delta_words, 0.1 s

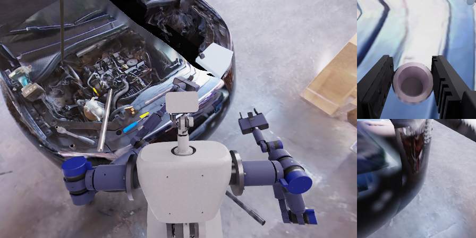R 418 1111 613, -5 34 94, 95 -29 15, 82. L 77 1086 830, 41 64 65, 84 1 -54, 24. Camera 1156, -1 89 46, 100 2 0

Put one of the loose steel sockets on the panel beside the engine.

R right 0 L right 6 down 2 away 5 tipaway 0 close 13
